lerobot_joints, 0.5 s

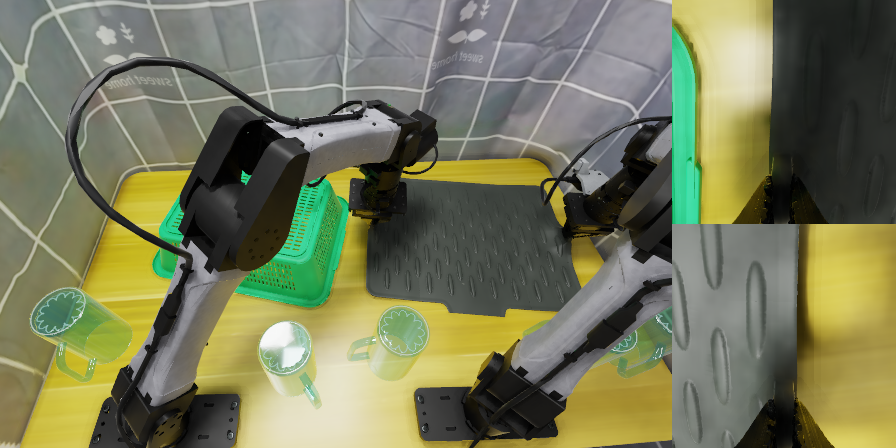R joints -41 113 81 -50 -5 -36, 303 -480 41, 14 -2 -99, -10 -99 0, 9. L joints -45 132 110 -62 -6 -40, 341 -93 41, 13 0 -99, -10 -99 -2, 9. Camera -67 3 592, 59 -3 -81, -3 -100 2
{"right_j1.pos": -41.3, "right_j2.pos": 113.4, "right_j3.pos": 80.6, "right_j4.pos": -50.0, "right_j5.pos": -4.8, "right_j6.pos": -35.9, "right_grip.pos": 10, "left_j1.pos": -45.5, "left_j2.pos": 132.0, "left_j3.pos": 110.0, "left_j4.pos": -62.4, "left_j5.pos": -5.6, "left_j6.pos": -39.9, "left_grip.pos": 10}

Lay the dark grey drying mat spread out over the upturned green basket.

{"right_j1.pos": -38.0, "right_j2.pos": 106.3, "right_j3.pos": 83.5, "right_j4.pos": -59.7, "right_j5.pos": -4.4, "right_j6.pos": -32.1, "right_grip.pos": 0, "left_j1.pos": -43.4, "left_j2.pos": 125.9, "left_j3.pos": 111.8, "left_j4.pos": -68.8, "left_j5.pos": -5.5, "left_j6.pos": -36.7, "left_grip.pos": 0}
